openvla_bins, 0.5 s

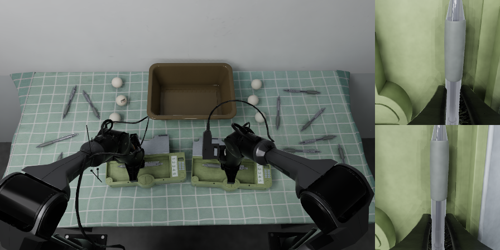R 128 132 853, 0 44 90, 7 -90 44, 10. L -151 126 851, 11 43 90, -8 -90 44, 10. Camera 871, 1 -43 -91

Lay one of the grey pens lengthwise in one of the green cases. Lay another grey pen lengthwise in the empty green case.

128 126 125 128 128 128 63 128 126 125 128 128 128 63
